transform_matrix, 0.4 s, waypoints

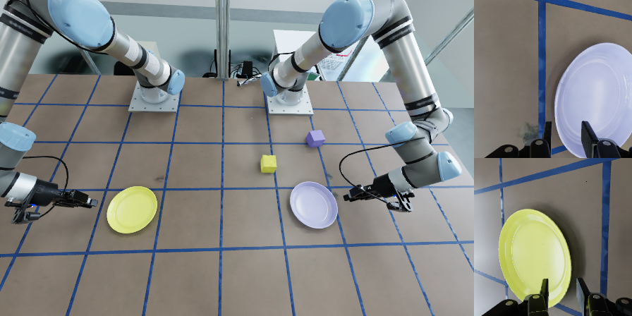R 638 -465 86, 0 59 -81, 0 -81 -59, 33. L 623 498 93, 1 -45 -89, 0 -89 45, 32. Camera 865 12 815, -50 6 -86, 2 100 6
right matrix: 1.000 0.002 -0.004 0.638 0.004 -0.809 0.587 -0.465 -0.002 -0.587 -0.809 0.086; gripper: 0.033
left matrix: 1.000 0.005 0.010 0.623 0.009 -0.893 -0.449 0.498 0.007 0.449 -0.893 0.093; gripper: 0.032

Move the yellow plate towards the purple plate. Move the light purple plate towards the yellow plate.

right matrix: 1.000 0.002 -0.004 0.638 0.004 -0.809 0.587 -0.440 -0.002 -0.587 -0.809 0.026; gripper: 0.019
left matrix: 1.000 0.008 0.003 0.623 0.009 -0.893 -0.450 0.478 -0.001 0.450 -0.893 0.033; gripper: 0.024
